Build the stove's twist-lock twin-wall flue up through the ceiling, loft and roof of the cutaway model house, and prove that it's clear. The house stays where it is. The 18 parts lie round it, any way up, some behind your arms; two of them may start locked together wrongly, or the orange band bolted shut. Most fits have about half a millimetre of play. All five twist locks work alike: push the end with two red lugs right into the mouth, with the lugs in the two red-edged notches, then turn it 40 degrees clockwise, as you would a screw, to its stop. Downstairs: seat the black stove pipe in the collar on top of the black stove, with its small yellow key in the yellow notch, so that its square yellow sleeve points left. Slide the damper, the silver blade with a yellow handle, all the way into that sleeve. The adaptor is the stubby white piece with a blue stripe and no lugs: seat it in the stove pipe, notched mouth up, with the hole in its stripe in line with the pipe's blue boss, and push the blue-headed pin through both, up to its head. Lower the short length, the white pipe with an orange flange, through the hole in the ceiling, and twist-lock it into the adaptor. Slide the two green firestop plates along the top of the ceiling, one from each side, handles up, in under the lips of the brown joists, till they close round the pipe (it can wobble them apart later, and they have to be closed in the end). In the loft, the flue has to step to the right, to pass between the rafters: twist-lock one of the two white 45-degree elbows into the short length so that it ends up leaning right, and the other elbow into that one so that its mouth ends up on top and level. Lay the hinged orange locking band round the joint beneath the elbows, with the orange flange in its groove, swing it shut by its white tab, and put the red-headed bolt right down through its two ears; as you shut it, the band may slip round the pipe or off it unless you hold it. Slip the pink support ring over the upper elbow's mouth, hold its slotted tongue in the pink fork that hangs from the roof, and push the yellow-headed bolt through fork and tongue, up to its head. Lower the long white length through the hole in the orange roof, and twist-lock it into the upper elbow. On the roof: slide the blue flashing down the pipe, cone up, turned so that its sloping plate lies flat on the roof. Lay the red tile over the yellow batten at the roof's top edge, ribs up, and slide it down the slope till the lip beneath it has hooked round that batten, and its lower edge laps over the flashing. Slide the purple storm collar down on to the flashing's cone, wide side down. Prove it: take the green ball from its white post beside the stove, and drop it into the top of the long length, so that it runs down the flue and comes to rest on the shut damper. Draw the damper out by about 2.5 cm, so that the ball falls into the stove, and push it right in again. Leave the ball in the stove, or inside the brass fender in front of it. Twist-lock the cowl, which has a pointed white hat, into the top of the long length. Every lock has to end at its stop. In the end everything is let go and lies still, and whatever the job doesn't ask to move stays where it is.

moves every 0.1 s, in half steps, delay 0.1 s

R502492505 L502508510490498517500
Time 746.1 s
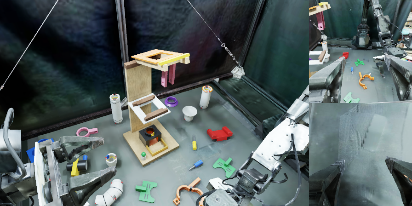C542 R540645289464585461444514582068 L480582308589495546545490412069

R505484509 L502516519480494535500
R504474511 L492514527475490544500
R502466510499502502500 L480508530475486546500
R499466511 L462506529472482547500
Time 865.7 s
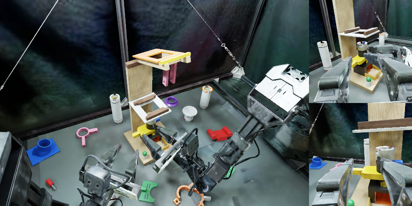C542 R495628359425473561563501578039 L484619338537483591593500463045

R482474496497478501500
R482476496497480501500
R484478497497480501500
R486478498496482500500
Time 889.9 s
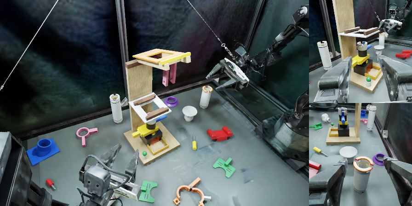C542 R558627419410515459458490590060 L484619338537483591593500463045

R510518507493502506500
R509522504493502506500
R509522504491502505500
R508522502490502507500
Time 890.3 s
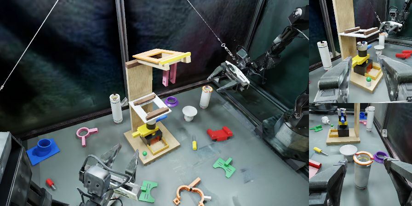C542 R559630420409510460459493591060 L484619338537483591593500463045

R508522502490502507500
R509520500492502507500
R507520499490502507500
R507522499490502507500
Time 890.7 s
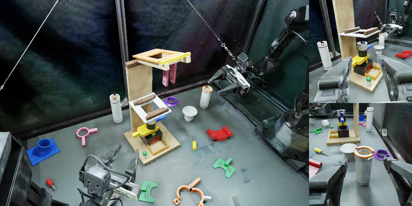C542 R561633421408505461461496592060 L484619338537483591593500463045

R508522497490502507500
R505516498494502504500
R503508499
R501506498
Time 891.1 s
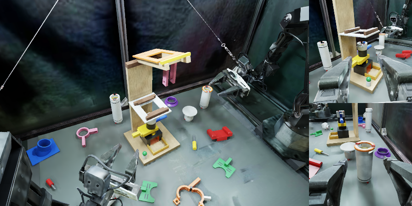C542 R562635421407502462462498593060 L484619338537483591593500463045

R500506496
R502504496
R501504498
hold
hold
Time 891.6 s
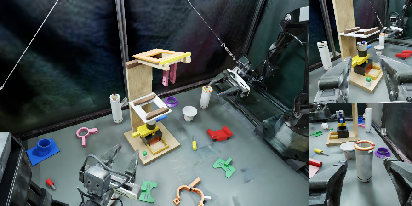C542 R562636421407501462462499593060 L484619338537483591593500463045

hold
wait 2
R484500492499500502500
R472500489499502502500
R465502484497502501500
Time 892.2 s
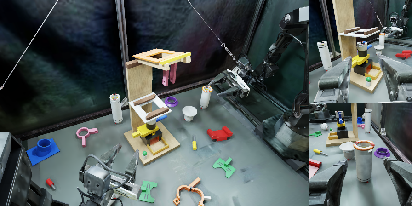C542 R560636421407500464464498593060 L484619338537483591593500463045

R466504482
R474504484496500500500
R479502484
R483502485
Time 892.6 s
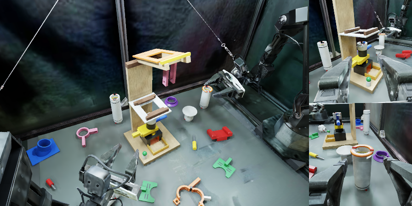C542 R556636420407499464464498593060 L484619338537483591593500463045

R482502483
R482502483
R480502482
R487500485
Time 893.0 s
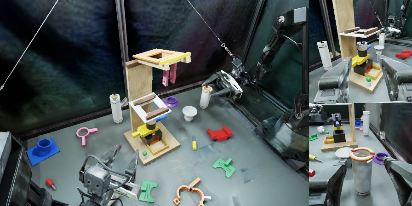C542 R553636419406499465465498594060 L484619338537483591593500463045

R492502488
R495502491
R496502489
R497502492
R498502490
R498502490
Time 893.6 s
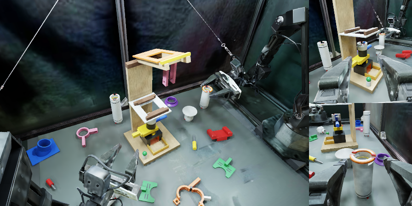C542 R552636418407499464464499593060 L484619338537483591593500463045

R498502495
hold
hold
hold
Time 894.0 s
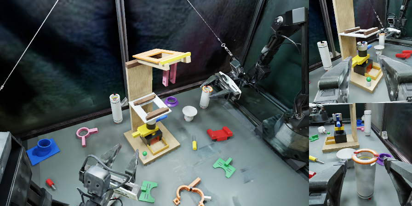C542 R552636417407499464464499593060 L484619338537483591593500463045

hold
R500498500500500500460
R500498500500500500460
R499500502500500500460
R499500502501500498465
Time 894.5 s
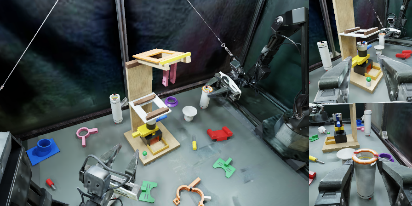C542 R552636417407499464464499593036 L484619338537483591593500463045

R499498502500500500465
R499498502502500501465
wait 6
R495476497500498500490
R490454493500496500490
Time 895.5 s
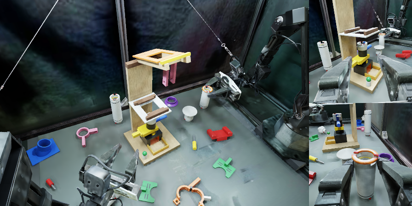C542 R552636417407499464464499593036 L484619338537483591593500463045

R464424483500486500490
R444408470500476500490
R431398453502470501490
R430396450504472502490
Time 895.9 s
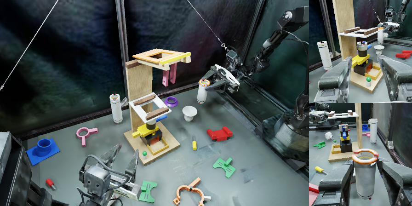C542 R544622412412500453453501588036 L484619338537483591593500463045

R430398446504474502490
R429402443504476502490
R423408438505478503490
R421414437505482504490
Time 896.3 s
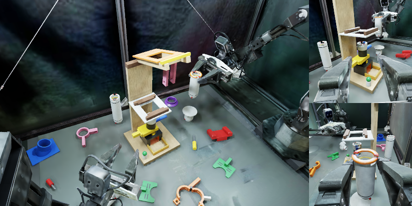C542 R532606400421501439439501579036 L484619338537483591593500463045

R415424430503486503490
R410430428502488505490
R414446438502492505490
R423458452502496505490
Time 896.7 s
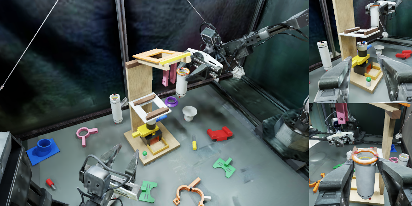C542 R518596386427501432432500573036 L484619338537483591593500463045

R441470471
R455480484
R466488493
R470492497
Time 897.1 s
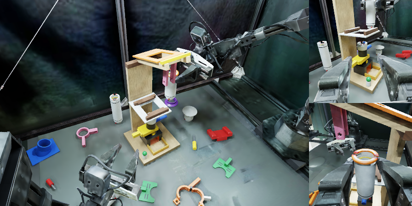C542 R511593381427501431431499573036 L484619338537483591593500463045

R473492496
R475492497
R475492497
R475492497
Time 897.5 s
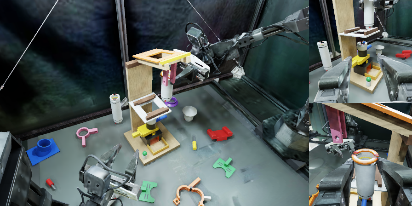C542 R508593379427501432432499573036 L484619338537483591593500463045

R474492495
R473490496
R474490495
R474490495
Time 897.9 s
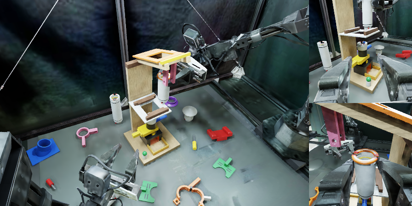C542 R505593376427501432432499573036 L484619338537483591593500463045

R474490495
R474490495
R474490495
R473492492
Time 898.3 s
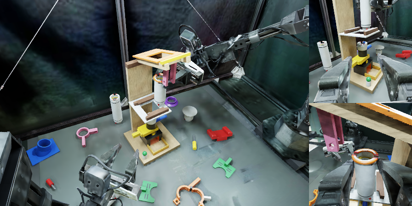C542 R503593374427501432432499573036 L484619338537483591593500463045

R474490490497502503490
R474490490
R475490493
R475488493
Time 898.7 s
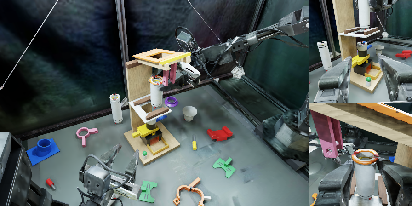C542 R500593371427501432432500573036 L484619338537483591593500463045

R476488495
R476490495
R481492498
R486488502
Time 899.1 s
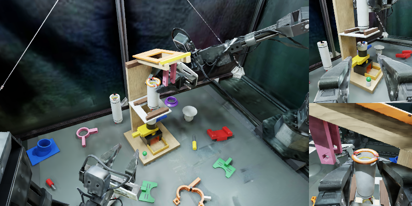C542 R498594369427501432432500573036 L484619338537483591593500463045

R488488508
R489488510
R490490508
R490488508
R491492505
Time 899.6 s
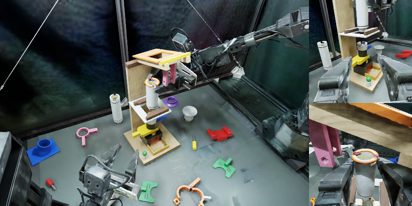C542 R497593369427500432432499573036 L484619338537483591593500463045

R495494506
R497496503
hold
hold
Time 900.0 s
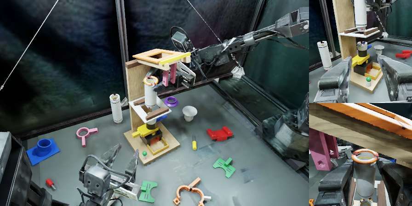C542 R496592369426499432432499574036 L484619338537483591593500463045

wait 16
R502512501
R501526503498500499490
R501534503
R504536502
R504532500
R506526501
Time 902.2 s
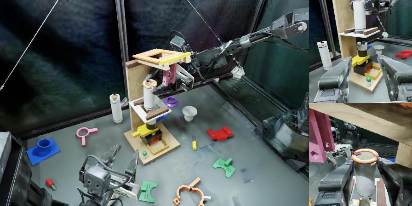C542 R496596370427499432432499573036 L484619338537483591593500463045

R506522501
R507526499
R506528501
R506528501
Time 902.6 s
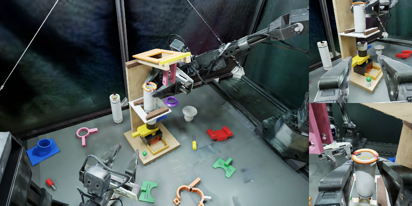C542 R496599370427499432432499573036 L484619338537483591593500463045

R506526501
R506520501
R507514499
R508510497
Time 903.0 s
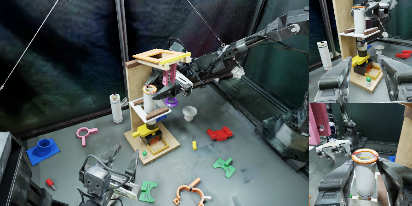C542 R496601370427499432432499573036 L484619338537483591593500463045

R506510501
R504506500
R504504502
R501504503
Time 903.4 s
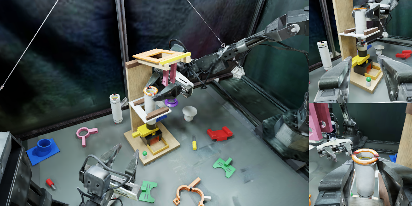C542 R496602369427499432432500573036 L484619338537483591593500463045

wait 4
R500502500
R500504500
R502506501501502498490
R502508501
R500504500
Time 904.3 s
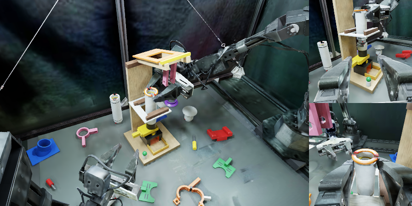C542 R497603370426500432432500574036 L484619338537483591593500463045

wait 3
R499500502
R499498502499502502490
hold
hold
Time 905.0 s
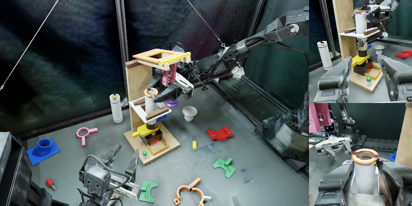C542 R496603370426499433433500574036 L484619338537483591593500463045

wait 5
R501500498
R501502498
R501504498
R501504498
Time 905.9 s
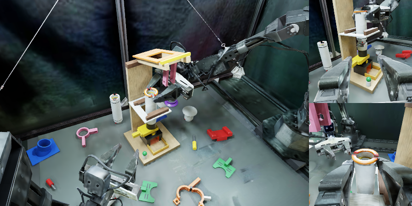C542 R497603370425499434434500575036 L484619338537483591593500463045

R501508498
R501512498
R501518498
R500520500
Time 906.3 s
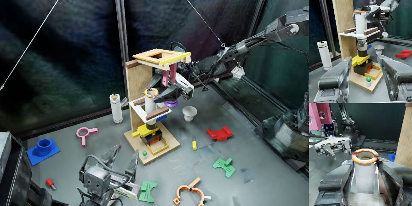C542 R497604370425499434434499575036 L484619338537483591593500463045

R501520498
R501514498
R499510497
R501508498
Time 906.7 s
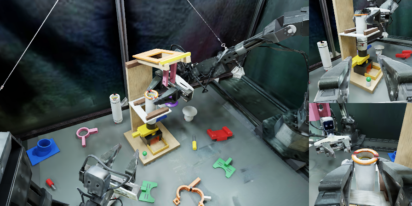C542 R497606370425499434434499575036 L484619338537483591593500463045

R499506497
R499506497
R499506497
R500504500
R500504500
hold
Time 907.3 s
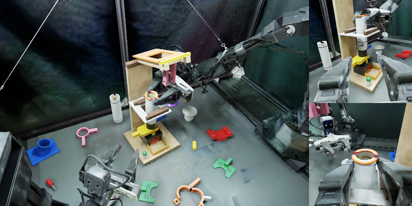C542 R497606370425499433433500575036 L484619338537483591593500463045

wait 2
R500502500501514498490
R499502502501528498490
R499500502503538499490
R500502504501540498490
R500502504501542498490
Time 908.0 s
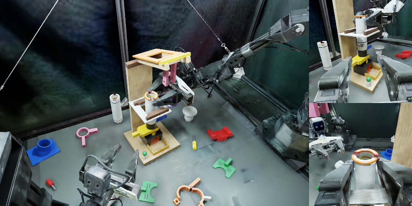C542 R496606370414499449449500586036 L484619338537483591593500463045

R500502504501542498490
R500500504499542497490
R501500507498542499490
R502502505498542499490
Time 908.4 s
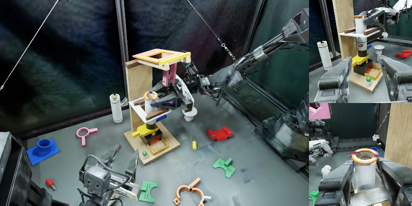C542 R496606371404499472472499596036 L484619338537483591593500463045

R502500505499542497490
R502502505499540497490
R504502506499540497490
R504502506498540499490
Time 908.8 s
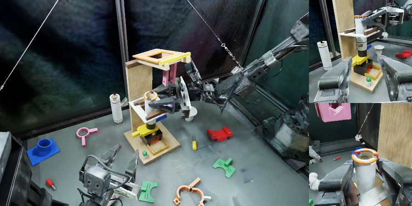C542 R495606371400499496496499600036 L484619338537483591593500463045

R506500507498540499490
R505504504496526498490
R503504503496512498490
hold
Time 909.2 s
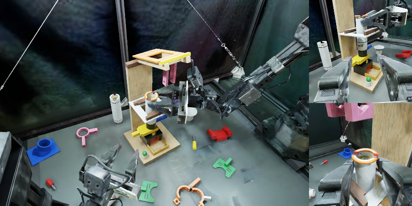C542 R496606372401499513513500599036 L484619338537483591593500463045

hold
hold
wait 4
R500500500500500500514
R502500501500500500512
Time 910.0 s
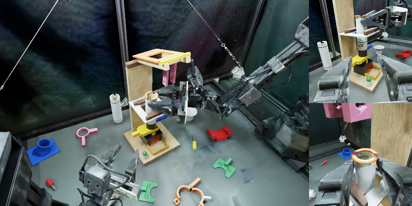C542 R496607372401499513513500599036 L484619338537483591593500463045

R501500498500498500510
hold
hold
R501496503
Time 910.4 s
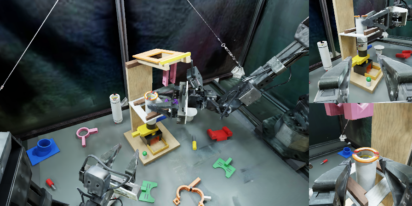C542 R496607371401500512512499599046 L484619338537483591593500463045

hold
hold
hold
hold
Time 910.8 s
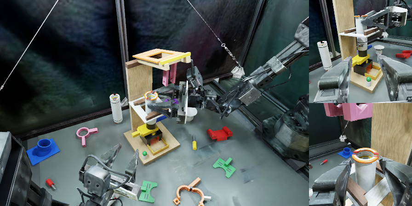C542 R496607372401500512512499599046 L484619338537483591593500463045

hold
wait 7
R510500498 L492516523486492516491
R521500497 L484536543473484534491
R537500495 L478546554465484543494
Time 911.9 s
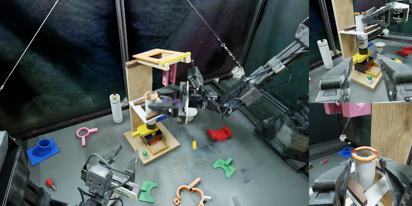C542 R497607372401500512512500599046 L483622340535493593594508466037

R548498491 L478548554461486542500
R549498489 L483548543459496541500
R544498485 L489548534457502540500
R527500484 L494548522458512538500
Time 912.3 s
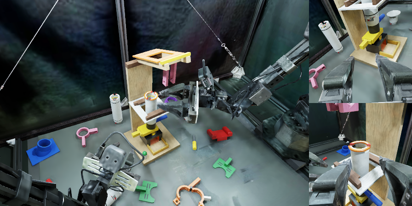C542 R505607372401499514514500599046 L479632348528525593590527465037

R511500485 L500544513457518535500
R502504490 L505538503459524532500
R501504489 L511536496459530527500
R501504489 L513528491464532521500
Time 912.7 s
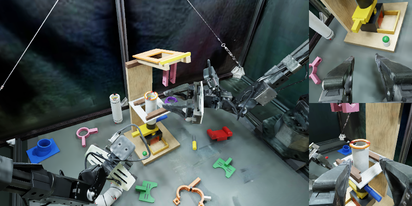C542 R507607372401499514514500599046 L479642348531555578575536445037

R501504489 L514522489468534516500
R500502491 L517514486473534512500
R501502494 L518510484474534508500
L518506484478534505500
